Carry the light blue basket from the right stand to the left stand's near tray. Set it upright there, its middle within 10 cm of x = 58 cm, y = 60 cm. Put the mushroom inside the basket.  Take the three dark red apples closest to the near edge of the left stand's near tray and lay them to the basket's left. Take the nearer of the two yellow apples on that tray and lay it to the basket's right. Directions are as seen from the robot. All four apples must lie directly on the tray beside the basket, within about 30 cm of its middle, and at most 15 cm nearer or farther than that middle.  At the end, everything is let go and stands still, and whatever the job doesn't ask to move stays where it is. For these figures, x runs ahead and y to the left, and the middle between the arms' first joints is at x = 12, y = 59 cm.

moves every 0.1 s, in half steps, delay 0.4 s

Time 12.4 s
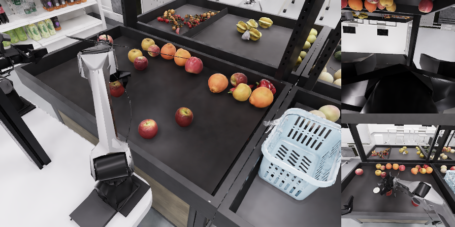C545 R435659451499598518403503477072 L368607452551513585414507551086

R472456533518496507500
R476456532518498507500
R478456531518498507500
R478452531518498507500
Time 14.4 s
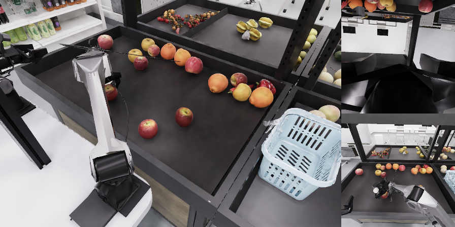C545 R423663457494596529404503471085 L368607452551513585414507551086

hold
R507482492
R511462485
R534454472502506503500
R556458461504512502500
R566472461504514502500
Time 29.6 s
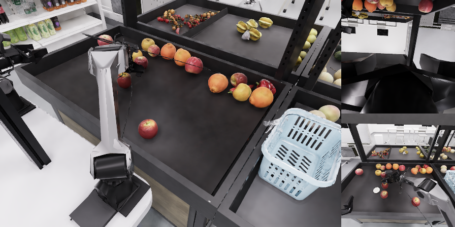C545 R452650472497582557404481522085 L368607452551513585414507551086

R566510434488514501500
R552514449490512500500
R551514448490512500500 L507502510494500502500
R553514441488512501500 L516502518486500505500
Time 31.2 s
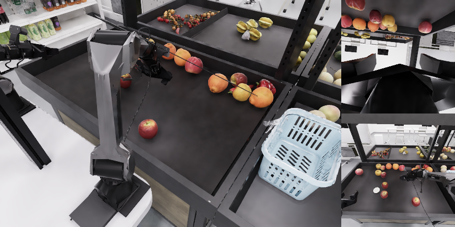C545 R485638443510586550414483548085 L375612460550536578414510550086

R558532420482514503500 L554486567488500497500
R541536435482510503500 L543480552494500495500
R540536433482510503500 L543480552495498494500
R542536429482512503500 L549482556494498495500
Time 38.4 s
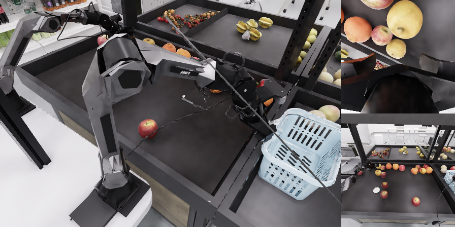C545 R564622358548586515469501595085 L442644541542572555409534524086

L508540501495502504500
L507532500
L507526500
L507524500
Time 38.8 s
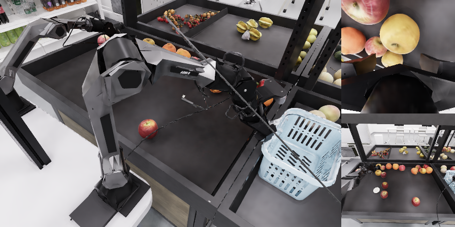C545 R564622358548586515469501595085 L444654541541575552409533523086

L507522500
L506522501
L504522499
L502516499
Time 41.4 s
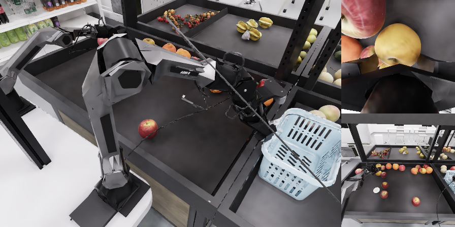C545 R564622358548586515469501595085 L447662542540577550408532523077

L560404419500520503500
L556436417498518504500
L550456423496518505500
L532470449498512504500
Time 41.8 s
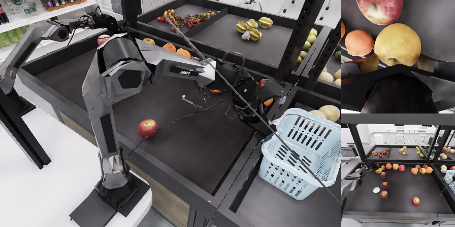C545 R564622358548586515469501595085 L450646537541578548409531527077

L529480449498512504500
L533482441498514504500
L541482430498516504500
L532488442498512504500
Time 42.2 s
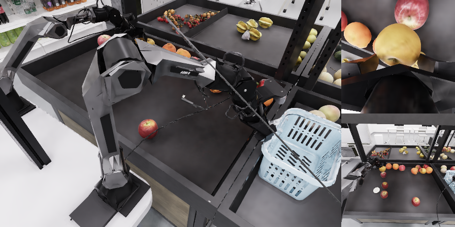C545 R564622358548586515469501595085 L459637524544579543411530535077

L532496439496514505500
L531500435495514506500
L536504427493516508500
L528500440495512506500
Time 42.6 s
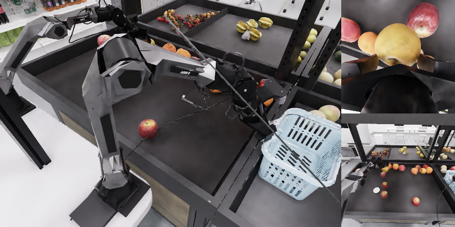C545 R564622358548586515469501595085 L465635515545580539413529541077

L531500438496512505500
L531502435498514504500
L536504427496516505500
L527504443496512505500
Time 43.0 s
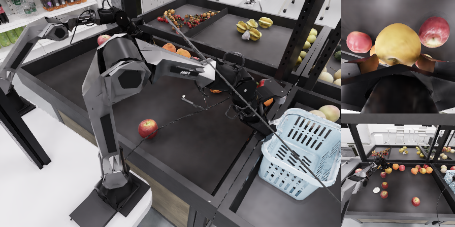C545 R564622358548586515469501595085 L471636505545583534416527547077

L527506438496512505500
L529510434498514507500
L533514426498514507500
L525514439496512505500
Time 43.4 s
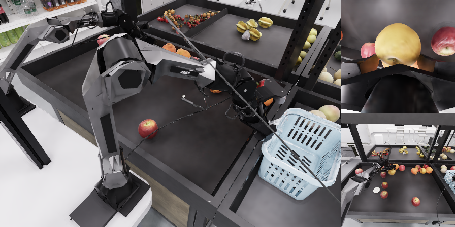C545 R564622358548586515469501595085 L477636494546584529419526553077

L524514438496512505500
L524516435496512505500
L527518425498514507500
L521516440496512505500
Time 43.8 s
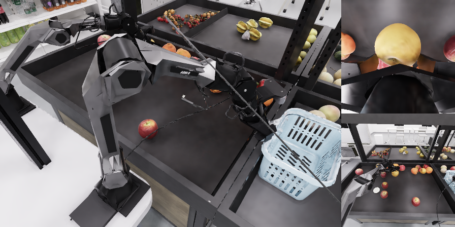C545 R564622358548586515469501595085 L482638484546585525423525559077

L521514435498512504500
L522514432498512504500
L524518425498514504500
L519518441498510504500
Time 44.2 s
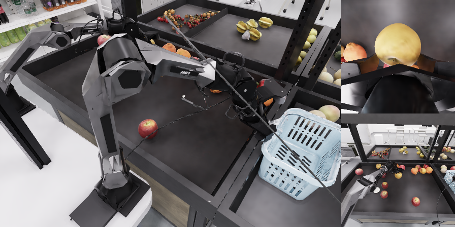C545 R564622358548586515469501595085 L487640473546586521427524564077

L518518437498512504500
L520516433500512503500
L523516423498514501500
L518512440498510501500
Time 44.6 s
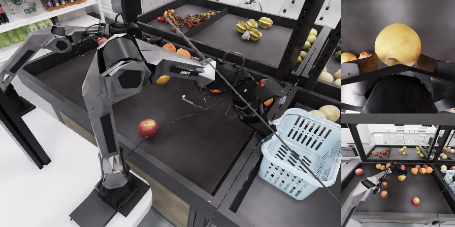C545 R564622358548586515469501595085 L491642462546587517431523569077

L519514439500510500500
L520516433500512500500
L524518425499512498500
L519514441499510498500
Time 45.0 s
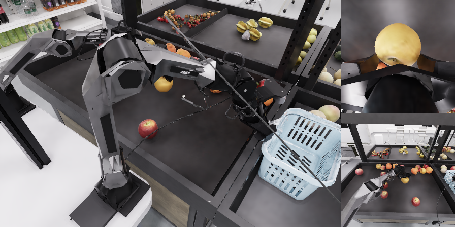C545 R564622358548586515469501595085 L494644451546588514436522574077

L518512437500510497500
L520512433499512496500
L522514425499512496500
L515516442499510498500
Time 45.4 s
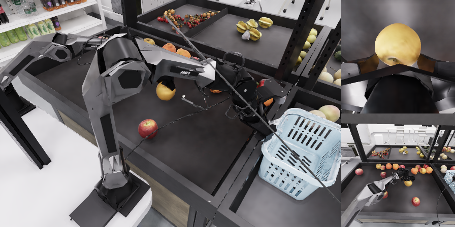C545 R564622358548586515469501595085 L497647440547588510442522578077

L511520437500510497500
L512518432501512494500
L515518422498514491500
L511510440500510493500
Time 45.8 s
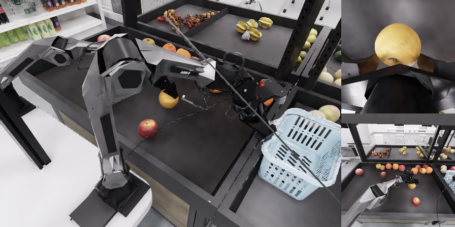C545 R564622358548586515469501595085 L500649429549587507448523582077

L509510438500510490500
L507510442500510490500
L507510445500510490500
L507506452498508491500
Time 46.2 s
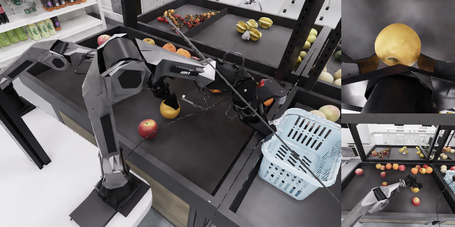C545 R564622358548586515469501595085 L501653417551586504455523586077

L507498462498506491500
L507500475500504493500
L507506485499502496500
L506508491
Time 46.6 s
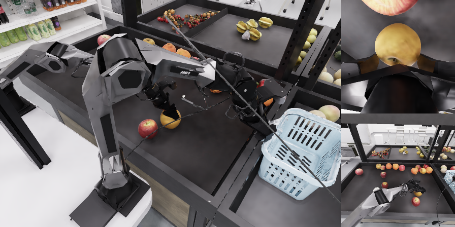C545 R564622358548586515469501595085 L502657409554584501460525588076

L505512494499500496500
L504516495
L502518496
L501520494499502498500
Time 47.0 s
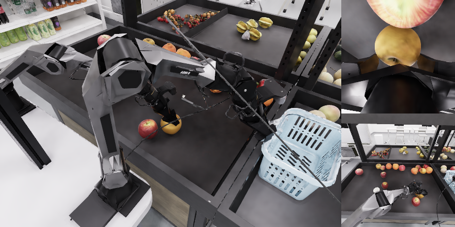C545 R564622358548586515469501595085 L502658402556583499464526590076

L499520496
L498518497500502500514
L496518498501500502509
L496518498500500503506
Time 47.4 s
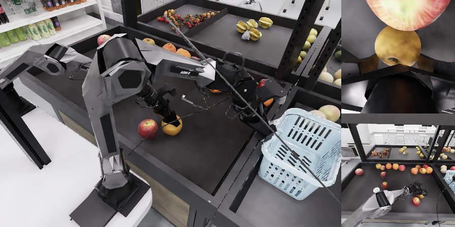C545 R564622358548586515469501595085 L503659402558581498465527590076

L497514500
L498508501
L498504501
hold
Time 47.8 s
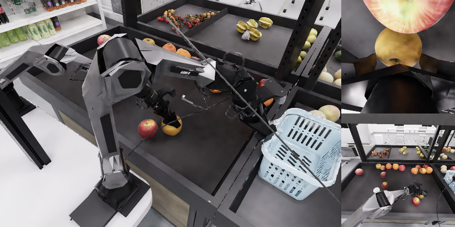C545 R564622358548586515469501595085 L503660402559581498465527590085

hold
hold
hold
hold
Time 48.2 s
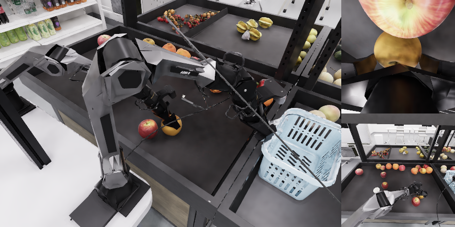C545 R564622358548586515469501595085 L503662401558581498465527590085

L492482503
L485464506
L474452502505506506500
L468444496510514510500
L456458490516522518500
L447476485519528523500
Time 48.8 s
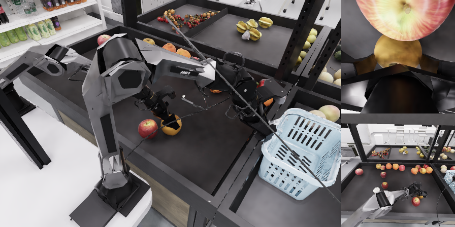C545 R564622358548586515469501595085 L502662401558582498465527590085

L441492481520530527500
L439498478520532527500
L455500486514524522500
L457500489513522521500
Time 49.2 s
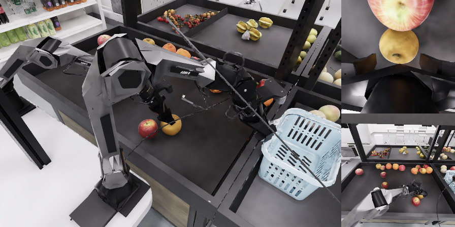C545 R564622358548586515469501595085 L497654401554584498470521593085

L460500492513520521500
L461498491511520519500
L469496495509514516500
L474496495508514514500
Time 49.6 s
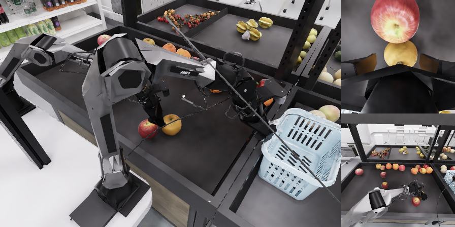C545 R564622358548586515469501595085 L491653398544590498482512598085

L474498495507514512500
L473498497508514514500
L472498496508514514500
L469502495509514516500
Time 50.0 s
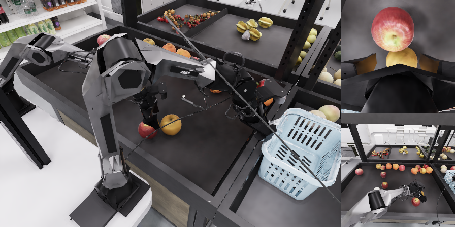C545 R564622358548586515469501595085 L486653397537593498491506599085

L475500496507512512500
L480498500505508511500
L484498502503504508500
L487496502503502508500
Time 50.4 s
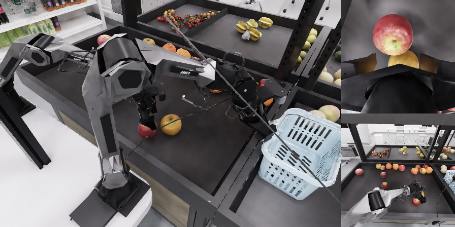C545 R564622358548586515469501595085 L484653396533594498497503600085

L487498502503502508500
L487500502503502508500
L490500503502502506500
L494500502
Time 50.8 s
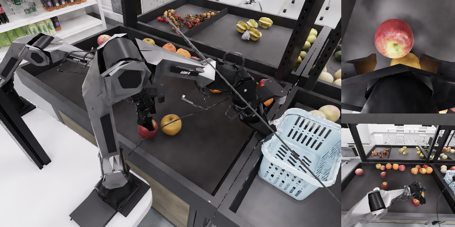C545 R564622358548586515469501595085 L482653395531595498501502600085

hold
hold
hold
hold
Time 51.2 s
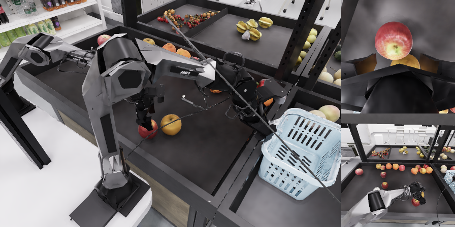C545 R564622358548586515469501595085 L481653396528596499501501600085

L482508493504512509500
L465516486507524517500
L472534486506522515500
L487546489504514509500
L496548495502504506500
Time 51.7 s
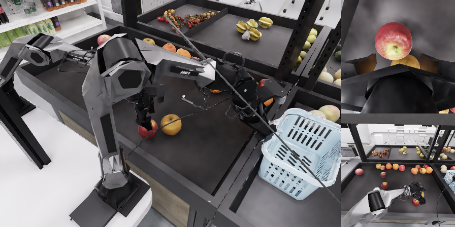C545 R564622358548586515469501595085 L481653396528596499502501600085

L502548499
L507540500
L510534500
L510530500
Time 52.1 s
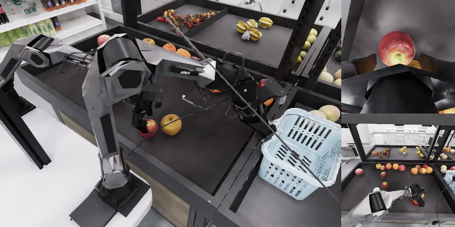C545 R564622358548586515469501595085 L477656394521598499513498599085

L509528498
L507526500
L507526500
L507524500
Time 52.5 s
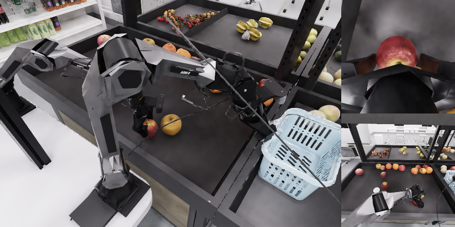C545 R564622358548586515469501595085 L477661394519598500513498599085

L506518501
L503512500
L503510500499500498495
L504510499499500498495
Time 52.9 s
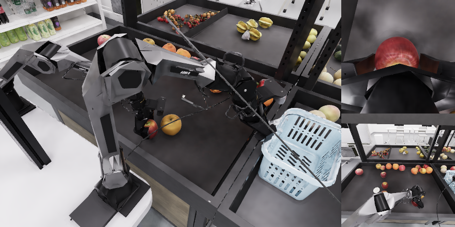C545 R564622358548586515469501595085 L478664394520598500513498599085

L502510499499500498490
L499508498500500500490
L499508498500500500490
L497508500500500500490
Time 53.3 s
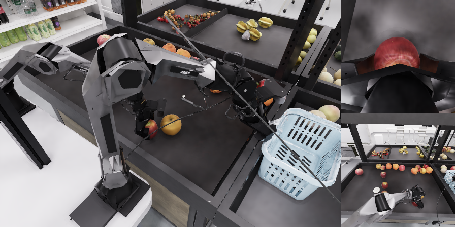C545 R564622358548586515469501595085 L478665394520598500513498599082

L498508501500500500490
L497508500500500500490
L497508500498500501495
L498506501498500501495
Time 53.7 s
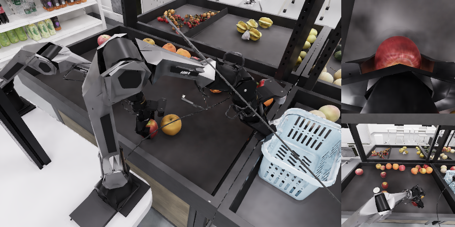C545 R564622358548586515469501595085 L479665394521598499513498599074

L498506501501500502495
L497506500501500502505
L497506500
L498506501
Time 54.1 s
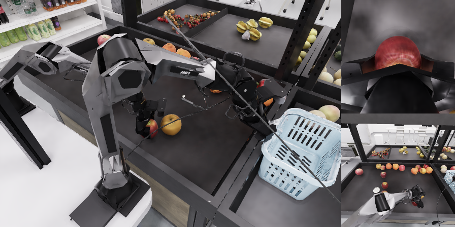C545 R564622358548586515469501595085 L479665394521598499514498599073

L498506501
L498504501
L498504501
L497504500
L498504501
L498504501
L498504501
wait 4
L498482507498498501500
L496462515500496503500
L492454540501490504500
L490448567499484506500
L493440585500480503500
L497438594500480500500
L497436594499480498500
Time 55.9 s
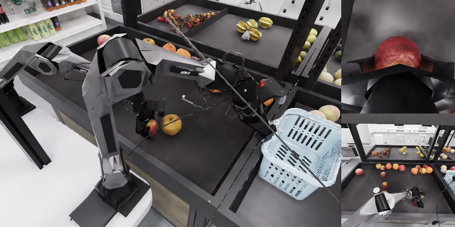C545 R564622358548586515469501595085 L478665394520598500514498599073

L497438591499482498500
L498444568499486498500
L500446567499486496500
L502448573499486496500
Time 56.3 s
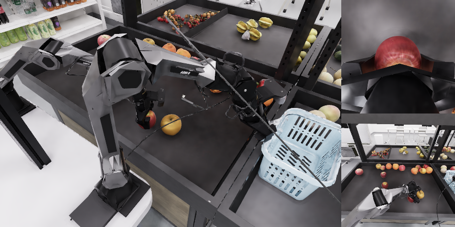C545 R564622358548586515469501595085 L476663407515599502504498600073

L502448583499484496500
L502448570499488496500
L497456574499488496500
L496464575500488497500
